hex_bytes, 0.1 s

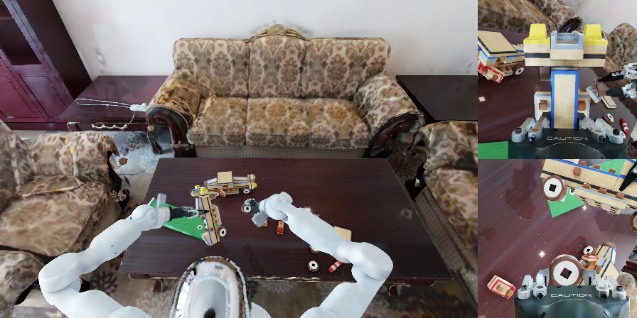R 15 1032 674, -41 77 49, -60 -63 49, 51. L -191 1035 668, 82 44 36, 56 -55 -62, 31. Camera 1262, -2 71 70, 100 3 0

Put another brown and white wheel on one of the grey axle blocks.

8AD9417FD74A7F27A0E44800800800800800800FFF
